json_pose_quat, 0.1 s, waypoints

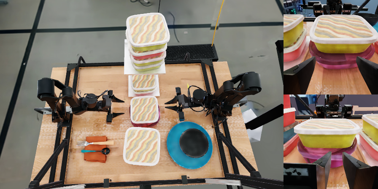R 34 -140 94, 1 96 -28, 100 -1 -2, 17. L 34 114 85, 0 -96 -27, -100 0 0, 65. Camera -256 16 968, 38 -2 -92, -4 -100 0
{"right": {"position": [0.034, -0.140, 0.094], "rotation": [0.427, -0.574, -0.557, -0.422], "gripper": 0.017}, "left": {"position": [0.034, 0.114, 0.085], "rotation": [0.427, 0.565, -0.563, 0.426], "gripper": 0.065}}

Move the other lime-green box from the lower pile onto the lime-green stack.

{"right": {"position": [0.054, -0.141, 0.093], "rotation": [0.423, -0.575, -0.561, -0.420]}, "left": {"position": [0.052, 0.117, 0.086], "rotation": [0.424, 0.565, -0.567, 0.424], "gripper": 0.066}}
